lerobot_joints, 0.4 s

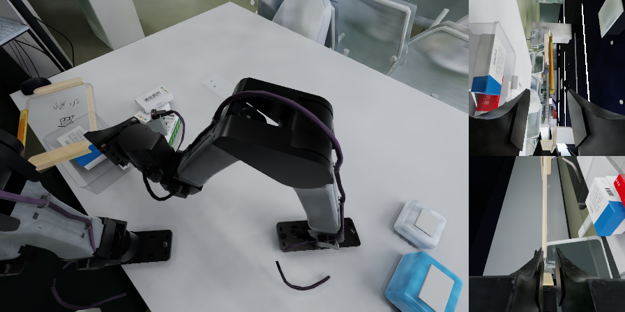R joints 70 118 58 58 22 89, 219 289 173, 67 75 -3, 0 -5 -100, 14. L joints 92 84 10 72 73 -90, 165 443 170, 95 33 -2, 0 5 100, 50. Camera -83 -2 552, 52 -6 -85, -7 -100 3
{"right_j1.pos": 70.2, "right_j2.pos": 117.8, "right_j3.pos": 57.9, "right_j4.pos": 57.9, "right_j5.pos": 22.0, "right_j6.pos": 89.2, "right_grip.pos": 16, "left_j1.pos": 92.3, "left_j2.pos": 84.1, "left_j3.pos": 9.8, "left_j4.pos": 71.7, "left_j5.pos": 73.1, "left_j6.pos": -90.2, "left_grip.pos": 57}

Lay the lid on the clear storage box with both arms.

{"right_j1.pos": 70.6, "right_j2.pos": 118.6, "right_j3.pos": 57.1, "right_j4.pos": 59.5, "right_j5.pos": 23.2, "right_j6.pos": 89.9, "right_grip.pos": 0, "left_j1.pos": 97.6, "left_j2.pos": 91.1, "left_j3.pos": 24.6, "left_j4.pos": 65.7, "left_j5.pos": 80.0, "left_j6.pos": -89.9, "left_grip.pos": 58}
